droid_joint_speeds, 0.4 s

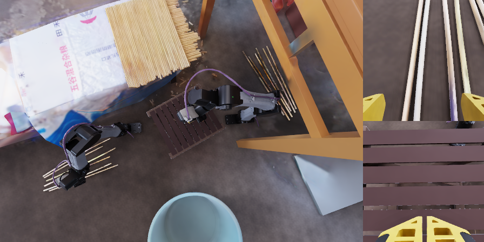R joints 84 94 114 -74 -19 -23, -13 -11 336, -27 59 -76, 91 41 -1, 0. L joints 140 100 50 4 21 20, -288 721 67, -26 69 -67, 93 36 0, 64. Camera -114 26 1028, 13 -1 -99, -9 -100 0

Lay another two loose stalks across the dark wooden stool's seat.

[-0.08, -0.05, -0.05, 0.00, -0.03, -0.02, 0.85, 0.00, 0.10, 0.11, -0.08, 0.01, 0.06, 0.46]
